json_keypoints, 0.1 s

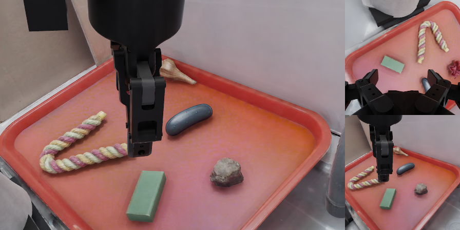R 193 -94 121, -18 26 -95, 47 87 15, 85. Camera 72 -393 362, 38 68 -62, 76 -61 -21
{"arm": {"points": [215.0, -125.9, 234.5, 168.5, -140.0, 112.9, 218.1, -48.9, 128.6]}}

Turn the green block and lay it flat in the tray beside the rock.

{"arm": {"points": [211.8, -145.7, 162.4, 143.5, -141.3, 50.7, 223.0, -73.0, 54.0]}}
